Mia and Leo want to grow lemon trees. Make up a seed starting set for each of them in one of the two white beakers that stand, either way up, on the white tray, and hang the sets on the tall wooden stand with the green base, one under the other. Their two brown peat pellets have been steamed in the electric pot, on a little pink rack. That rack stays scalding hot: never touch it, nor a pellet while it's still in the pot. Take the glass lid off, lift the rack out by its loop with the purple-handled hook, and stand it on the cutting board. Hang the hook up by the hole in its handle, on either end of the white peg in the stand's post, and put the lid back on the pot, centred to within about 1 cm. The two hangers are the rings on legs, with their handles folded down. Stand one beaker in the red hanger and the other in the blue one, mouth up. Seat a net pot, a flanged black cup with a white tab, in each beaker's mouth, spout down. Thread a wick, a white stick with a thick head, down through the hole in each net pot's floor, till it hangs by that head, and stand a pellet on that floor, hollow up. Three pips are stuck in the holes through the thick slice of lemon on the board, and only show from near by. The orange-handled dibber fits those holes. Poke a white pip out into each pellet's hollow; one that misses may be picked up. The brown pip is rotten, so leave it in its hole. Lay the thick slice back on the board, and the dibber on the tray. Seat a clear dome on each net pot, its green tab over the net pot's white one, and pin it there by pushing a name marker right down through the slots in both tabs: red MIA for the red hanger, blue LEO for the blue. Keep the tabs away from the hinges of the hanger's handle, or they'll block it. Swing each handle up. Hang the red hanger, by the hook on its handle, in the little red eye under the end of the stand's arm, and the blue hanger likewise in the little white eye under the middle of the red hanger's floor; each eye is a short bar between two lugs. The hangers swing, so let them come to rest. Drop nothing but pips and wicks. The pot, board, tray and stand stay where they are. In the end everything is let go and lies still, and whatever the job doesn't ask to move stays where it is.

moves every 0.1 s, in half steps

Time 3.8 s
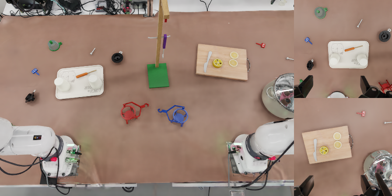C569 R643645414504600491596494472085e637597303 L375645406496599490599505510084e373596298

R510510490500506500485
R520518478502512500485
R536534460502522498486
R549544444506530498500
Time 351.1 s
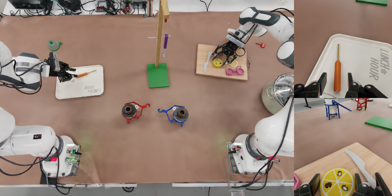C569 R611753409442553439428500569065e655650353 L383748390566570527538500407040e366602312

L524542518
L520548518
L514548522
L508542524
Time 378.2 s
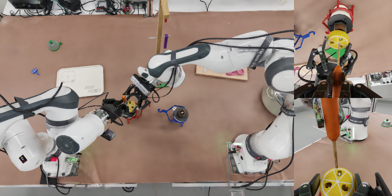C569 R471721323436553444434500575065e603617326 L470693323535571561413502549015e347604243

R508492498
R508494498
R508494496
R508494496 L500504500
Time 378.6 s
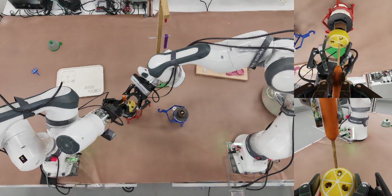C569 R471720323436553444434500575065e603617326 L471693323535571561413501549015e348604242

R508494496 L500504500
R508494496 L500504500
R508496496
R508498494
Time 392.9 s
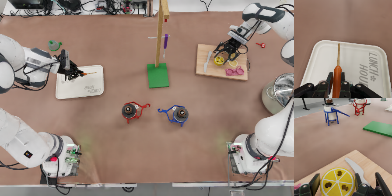C569 R611745409440553440430502571065e654645351 L393746387559579516527499404015e379600308

R506538502504492502490 L482516550512474478490
R506538500504492502490 L490518540510482482490
R502534500502494502490 L500516534510488486490
R500526502 L504516532512490486490
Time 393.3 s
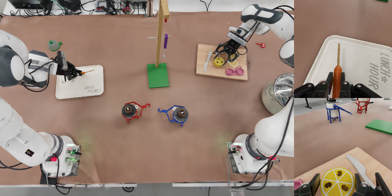C569 R611749408442553438427501569065e654647352 L389750391562575523537498407015e381604315

R498514504e514516502 L506514528512492488490
R500502504e514508500 L508512524510496490490
R498494504 L510508522510498492490
R500490502 L512506522510498494490
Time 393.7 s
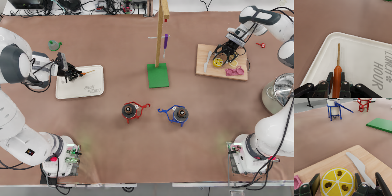C569 R611751409443554438426499567065e655649353 L389754391563574524539497408015e383606319

R504492500 L512506520512498494490
R502494498 L512508520512498494490
R500496496 L510504518512500494490
R498498494 L510498518512500494490
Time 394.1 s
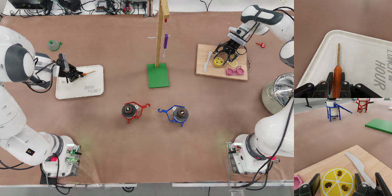C569 R612750410442553439427499568065e656649352 L389757391563574524539497408015e384608321

R496500494 L510492520512498492490
R496500494 L510488520512498492490
R498500494 L510486520512498492490
R500500494 L510486520512498494490
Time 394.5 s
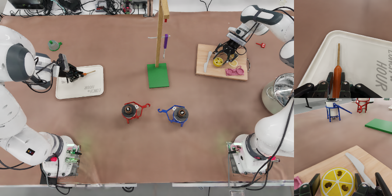C569 R611750409442553438427500569065e656649352 L389757392563573526539499408015e384608321

R500500496 L508490516508500494490
L506492510506500496490
L502496506
hold
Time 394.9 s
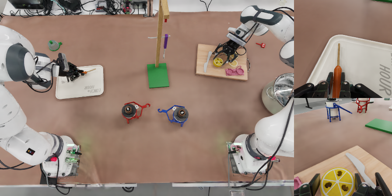C569 R611750409442553438427500569065e656649352 L390755394565571528539501408015e384608322

hold
hold
hold
hold
hold
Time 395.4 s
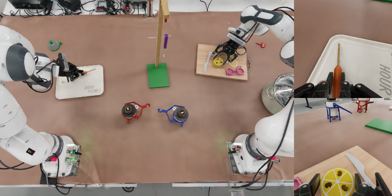C569 R611750409442553438427500569065e656649352 L390755394565571528539501408015e384608322

hold
hold
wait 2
R502508500 L500506498
R502512502 L502510498
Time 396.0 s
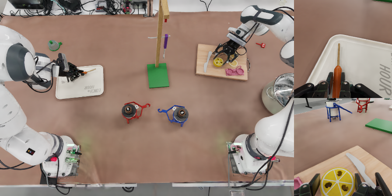C569 R611750409442553438427500569065e656648352 L390756394565571528539501408015e384608322

R500516502 L500516498
R498520502 L500520498
R498518504 L498516500
R496516504 L498510502
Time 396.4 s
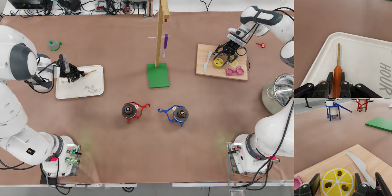C569 R612751409442554439428501569065e656648352 L390758393565571528539501408015e384610323

R496514504 L498504502
R496514504
R496514504
R496514504
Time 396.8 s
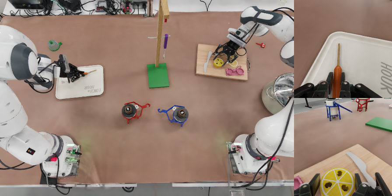C569 R612751409442554439428501569065e656649352 L390758394565571528539501408015e385610324

R496512506
R498510506
R498506508
R500502508
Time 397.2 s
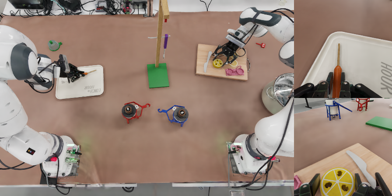C569 R611753409442553438428501569065e656650353 L390758394565571528539501408015e385610324

R502500508
R502498504
hold
R502496496
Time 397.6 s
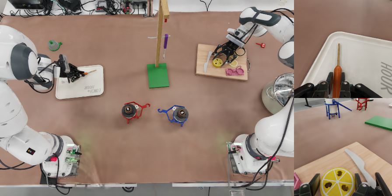C569 R611753410442554439427500569065e656651353 L390758394565571528539501408015e385610324

R500496496
R500496494
R500496496
R500498496
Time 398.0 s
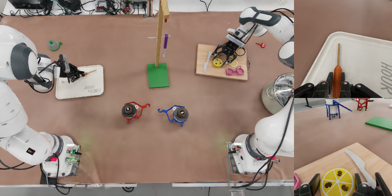C569 R611753409442553439427500569065e656651353 L390758394565571528539501408015e385610324

hold
hold
hold
R502500500500500500514 L500500500498500500521
R502500500500500500514 L500500500498500500521
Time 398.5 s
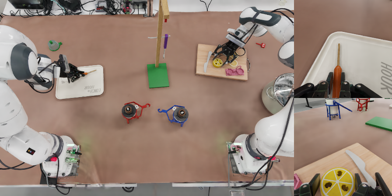C569 R611753409442553438427500568066e656651353 L390758394565571528539501408019e385610324

R502500500500500500514 L500500500498500500521
R500500500500500500510 L500500500498500500513
hold
hold
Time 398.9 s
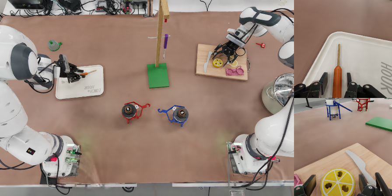C569 R611753409442553438427500568078e656651353 L390758394565571528539501408036e385610324

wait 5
R506488506 L496488498
R510476510 L490476494
R518460518 L484458490
R522448522 L478440488
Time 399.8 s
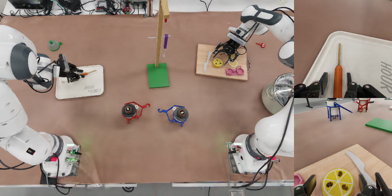C569 R612750411442553438427499568078e656651353 L389758394565571527539500408036e384609323

R522446522 L478430488
R522450520 L482424486
R514464514 L478438472498494500500
R508478506 L472454456490490500500
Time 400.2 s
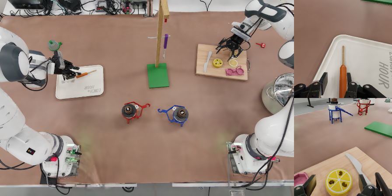C569 R615744414443554438426498567078e656651353 L385751394564572527540498408036e381606319

R504488502496504496500 L459464434480484502500
R502492498496504496500 L447468421472480502500
R502494498496504496500 L459470436480484500500
R502494498496504496500 L457468434478482500500
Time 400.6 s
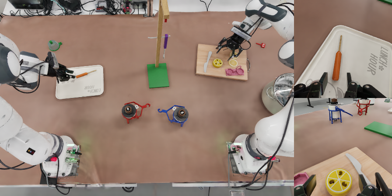C569 R615743414443554438426499567078e656651353 L377749387561576522547487413036e377603314

R502494498 L453470428476480500500
R502494498 L457472434478480502500
R502494498 L453470432478478502500
R500494498 L451470428476476502500
